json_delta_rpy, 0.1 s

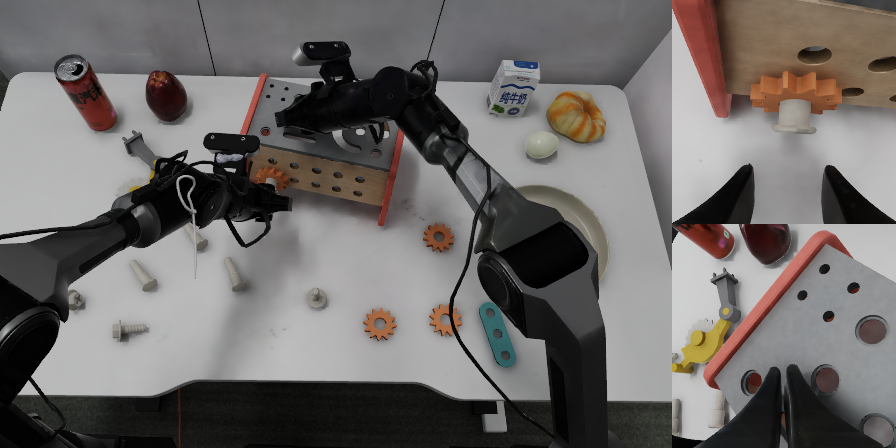R 475 63 177, 30 68 -67, 53 -70 -48, 0. L 370 103 100, 40 -24 -88, -14 -97 20, 34. Camera -2 -5 851, 41 -1 -91, 3 -100 3

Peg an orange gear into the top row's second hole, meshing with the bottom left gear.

{"right": {"position": {"x": -14.8, "y": -4.2, "z": 0.1}, "rotation": {"roll": -1.6, "pitch": -1.1, "yaw": -0.5}}, "left": {"position": {"x": -8.7, "y": 0.2, "z": -3.3}, "rotation": {"roll": 0.0, "pitch": 1.1, "yaw": 2.1}, "grip": 0.33}}
